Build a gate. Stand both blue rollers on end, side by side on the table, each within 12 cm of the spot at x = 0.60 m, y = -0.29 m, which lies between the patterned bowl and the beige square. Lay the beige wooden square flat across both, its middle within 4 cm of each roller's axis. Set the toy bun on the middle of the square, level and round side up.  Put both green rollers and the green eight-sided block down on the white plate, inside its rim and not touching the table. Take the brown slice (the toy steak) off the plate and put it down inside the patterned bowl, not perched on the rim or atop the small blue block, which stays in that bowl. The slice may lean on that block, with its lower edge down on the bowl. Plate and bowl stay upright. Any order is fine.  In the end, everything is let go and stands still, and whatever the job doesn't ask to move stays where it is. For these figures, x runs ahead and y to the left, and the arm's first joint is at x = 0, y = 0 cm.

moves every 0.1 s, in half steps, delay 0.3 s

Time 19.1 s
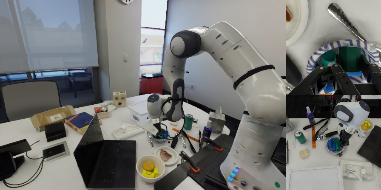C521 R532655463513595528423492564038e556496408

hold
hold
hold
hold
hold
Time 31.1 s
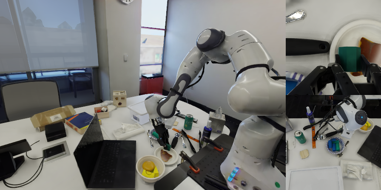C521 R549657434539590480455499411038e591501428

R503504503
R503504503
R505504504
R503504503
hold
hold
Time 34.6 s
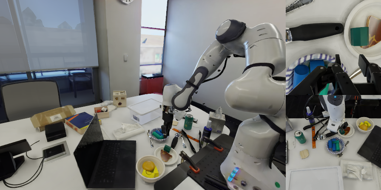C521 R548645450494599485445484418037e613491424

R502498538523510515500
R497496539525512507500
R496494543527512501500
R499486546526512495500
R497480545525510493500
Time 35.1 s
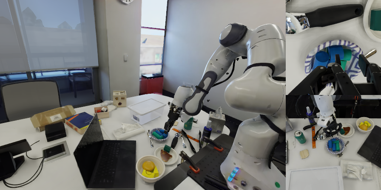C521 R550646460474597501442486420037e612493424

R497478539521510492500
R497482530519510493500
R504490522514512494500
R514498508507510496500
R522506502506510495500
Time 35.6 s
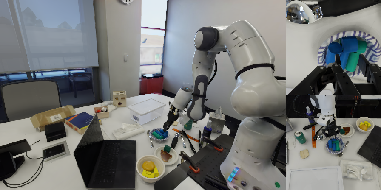C521 R548645468477596518437500422037e585491421

R526510505508510494500
R524512503506508493500
R519514493504504495500e479506494
R516514488
R520514487
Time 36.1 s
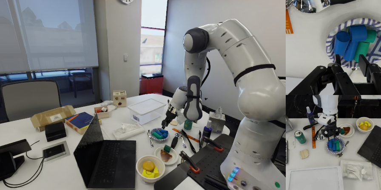C521 R548643472480594527433506426037e573491417

R520512487
R518512487
R514510487
R509508490
R504504495
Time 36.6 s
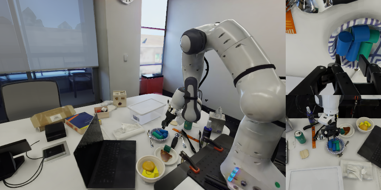C521 R549644472482594528432508427037e570492416

hold
hold
hold
hold
hold
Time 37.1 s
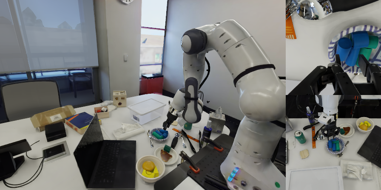C521 R550645471482595527432508427037e571492416

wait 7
R498512508500504500500
R496526513500506500500
R496536515498508499500
R494544515498510499500
R494546513498508499500
R495544511498506499500
R495538509e499532518
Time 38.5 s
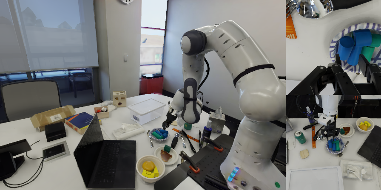C521 R550647473482594528431508428037e570494417

R494534507e501528517
R496530505
R499528504
R503526505
R503524505
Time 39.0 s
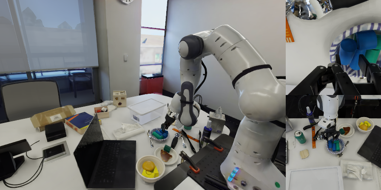C521 R549652474482594528429507430037e569498419

R501524504
R501522504
R501520502
R501518502
R502514501
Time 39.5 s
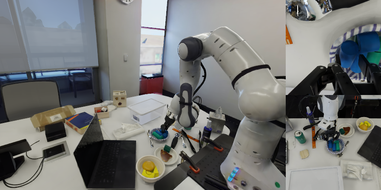C521 R548654475483594528428507430037e569500420

R502514501
R502512501
R502512499
R502512499
R502508501
R502504501
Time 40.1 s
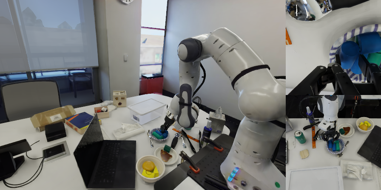C521 R548655475483595528429507430037e569501421

hold
hold
hold
R501500498500500500462
R500500500500500500462
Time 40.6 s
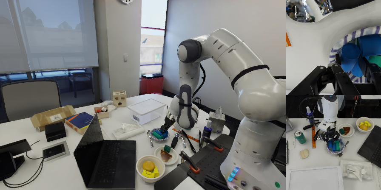C521 R548656475483595527429507430037e569502421

R501500498500500500466
R501500498498500499471
R501500498498500499471
R501500498498500499471
hold
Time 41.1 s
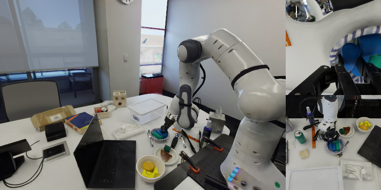C521 R549656475483595528429507430028e569502421

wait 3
R501490496
R502482494
R504450495497494497490
R504420493495488494490
R505402504492476491490
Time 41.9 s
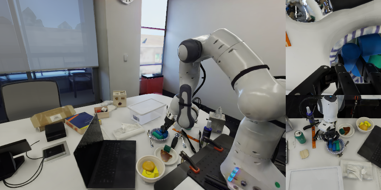C521 R549656475483595527429507430028e572500421

R507394512491468487490
R513414527492460483490
R517442540495454480490
R512472545497450480490
R500496542497450480490
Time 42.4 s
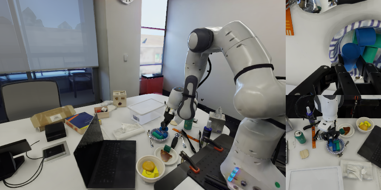C521 R549645476488597518441508420028e584492421

R493508540497448480490
R486516540497448480490
R485520544498448479490
R486522548498450479490
R488522551500450479490
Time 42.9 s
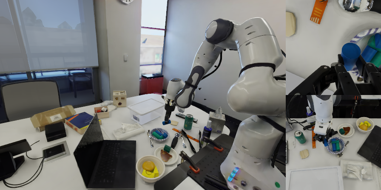C521 R553640485499599514471513405028e599488422

R489522551500450479490
R489522551502450478490
R488524551503450476490
R484524549503450476490
R482524549505448474490
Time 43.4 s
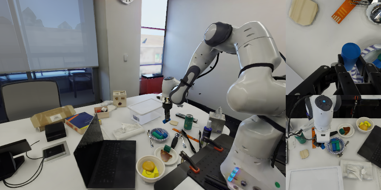C521 R555640494511598514504514401028e599492425

R484524549508448473490
R488524551508450473490
R488526551510450472490
R487524552510450472490
R487524552512450472490
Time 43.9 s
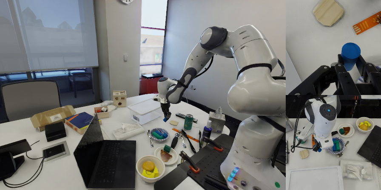C521 R557641502523595521537512408028e595496427

R487524552514452473490
R485524552517452471490
R486526550517452471490
R484526549518452472490
R481526551520452473490
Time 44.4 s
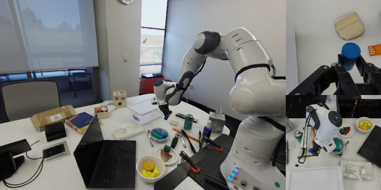C521 R559642512532587536564508424028e588500427

R481526551522454473490
R480528548526456476490
R476542539526456481490
R473556528525458484490
R474556511517468492490
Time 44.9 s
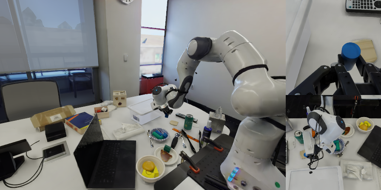C521 R560642523535574557584501446028e581505428

R473560499511474497490
R475558493508478500490
R476552489508482502490
R479550486503488503490
R480548484501492504490
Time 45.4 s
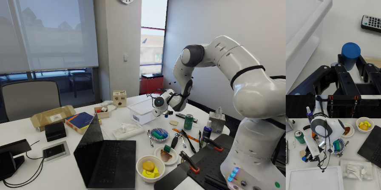C521 R560647529529562573594498465028e576511428

R478540481498494506490
R480538482498496506490
R481538480496496505490
R483540479496496505490
R483540479496496505490
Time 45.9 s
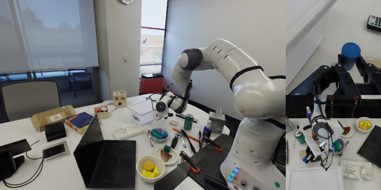C521 R559651529526560576595498469028e574515428

R483540479496498505490
R483538479496498505490
R481534478496498505490
R481532478496498505490
R481530478496498505490
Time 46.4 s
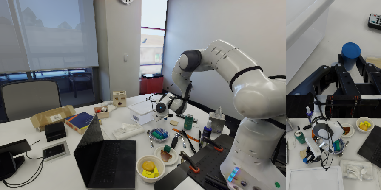C521 R559653529526560576595498469028e574516429

R483530479
R484530477
R485528479
R488520484
R493510494
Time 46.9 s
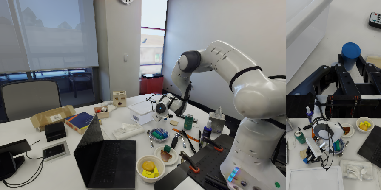C521 R559654528526560576595499469028e573517429

hold
hold
hold
hold
hold
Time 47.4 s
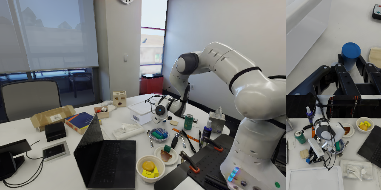C521 R557657527524561575595500470028e571519428

hold
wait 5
R499498498
R499498498
hold
hold
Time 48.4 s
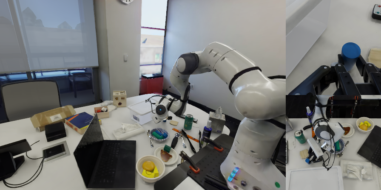C521 R557657527524562575595500469028e571519428

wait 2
R502498499501498498519
R501498498501500498519
R502498499501500498519
R502498499501500498512
hold
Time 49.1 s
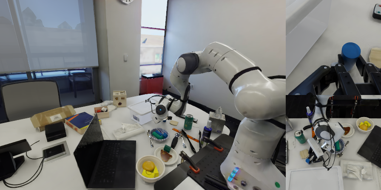C521 R557657527523562575595500470035e572519428

hold
hold
hold
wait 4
R498492493
R496484486
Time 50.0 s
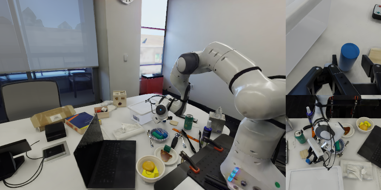C521 R557657527524561575595500470048e572518428

R490458470499506502500
R484434454498510501500
R482422441493522504500
R483416429488534505500
R488436428486544506523
R493460431483548508523
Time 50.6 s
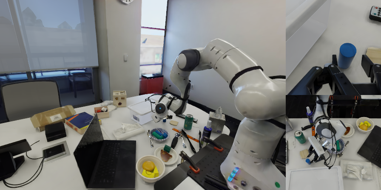C521 R556651522526562574594500467048e571512426

R497484437483550510519
R500500442482552512510
R499508446482552513500
R495510451483554514500
R494508455485554516500
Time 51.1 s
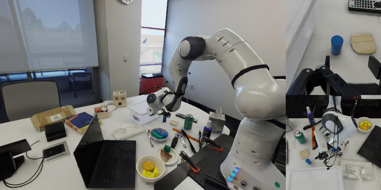C521 R553643510542570558581500441070e570502422

R493508460484554518500
R490506464486554519500
R489508468488554521500
R487508467490554522500
R485508466491556523500
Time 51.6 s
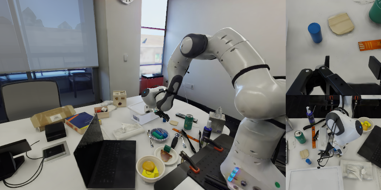C521 R553644499551579535557499418070e572501422

R485508466496558522500
R483506466498560522500
R483506466500560523500
R483506464500560523500
R484504462502560523500
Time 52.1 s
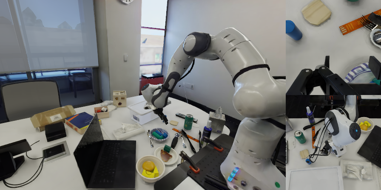C521 R552645491548587513529498404070e575500423

R485504458502562523500
R485502458505562524500
R483504460507562527500
R482502462509560527500
R482502462509560526500
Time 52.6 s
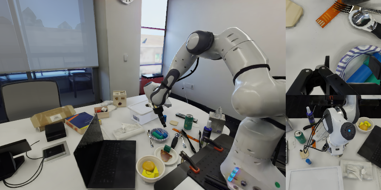C521 R550646482540592497496498400070e579499424

R482500462511562526500
R482500462512562524500
R483498464512560522500
R484496468513556520500
R487494480512548518500
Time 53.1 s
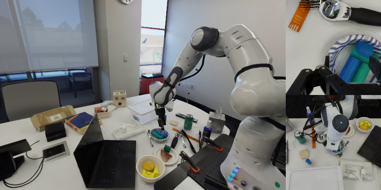C521 R548648473525596490464499407070e584495423

R489492487512542516500
R491492493511538513500
R492494498511536512500
R494494500512534510500
R496494507510528507500
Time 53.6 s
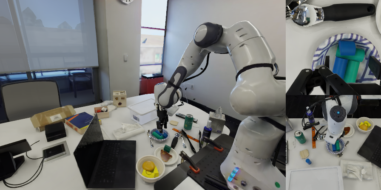C521 R546648465513599489443499418070e586491422

R495494509509526507500
R495494511510526507500
R494494515509522507500
R495494517507516504500
R496494522508514502500
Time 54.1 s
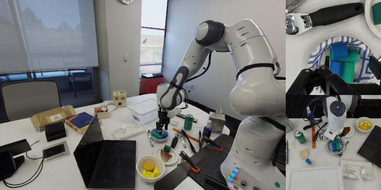C521 R545649462508599491433499426070e586489421

R495494524508512502500
R495494526508512502500
R495494526506510502500
R494494521506508502500
R496496515504504501500
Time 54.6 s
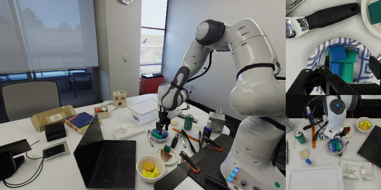C521 R545648462507599491430499428070e586489420

R495500509
R498502506
R499504502
R499504502
R499504502
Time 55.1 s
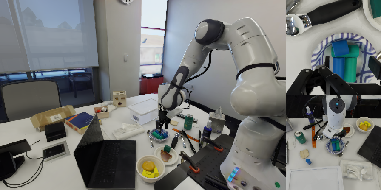C521 R545647464506600494428500430070e585488420

R499504502
R499504502
R500504500
R500504500
R500504500
R500504500
R500504500
R500504500
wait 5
R500514500
